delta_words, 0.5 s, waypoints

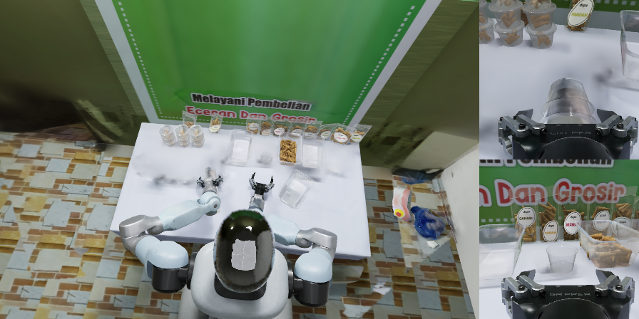R 159 1415 663, 23 25 94, 97 0 -24, 92. L -140 1446 660, -9 65 75, 99 0 11, 97. Camera 1477, 2 88 47, 100 -2 0

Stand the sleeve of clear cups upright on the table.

R right 0 tipaway 0 open 1 L up 7 near 12 tipnear 8 tipright 1 open 1
